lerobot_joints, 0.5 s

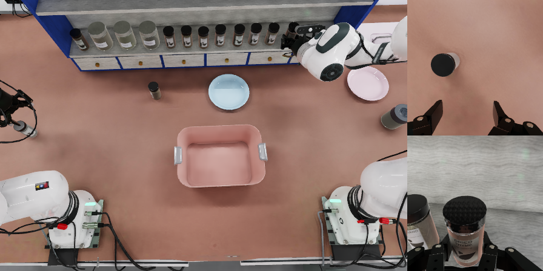R joints -23 26 39 -120 -152 155 143, 680 -342 170, 86 13 -49, 15 -99 -1, 43. L joints 14 -20 16 -159 6 140 -26, 330 706 159, 3 -3 -100, 78 -62 4, 72. Camera -88 27 1045, 35 0 -94, -1 -100 -1
{"right_j1.pos": -23.5, "right_j2.pos": 25.8, "right_j3.pos": 38.8, "right_j4.pos": -120.2, "right_j5.pos": -151.8, "right_j6.pos": 154.7, "right_j7.pos": 142.7, "right_grip.pos": 48, "left_j1.pos": 14.4, "left_j2.pos": -19.5, "left_j3.pos": 16.0, "left_j4.pos": -158.6, "left_j5.pos": 5.5, "left_j6.pos": 140.0, "left_j7.pos": -26.4, "left_grip.pos": 81}

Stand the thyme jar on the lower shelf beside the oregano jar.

{"right_j1.pos": -22.3, "right_j2.pos": 28.7, "right_j3.pos": 38.2, "right_j4.pos": -117.8, "right_j5.pos": -151.3, "right_j6.pos": 154.0, "right_j7.pos": 140.4, "right_grip.pos": 4, "left_j1.pos": 16.8, "left_j2.pos": -10.3, "left_j3.pos": 20.5, "left_j4.pos": -154.7, "left_j5.pos": 6.8, "left_j6.pos": 145.0, "left_j7.pos": -21.3, "left_grip.pos": 81}
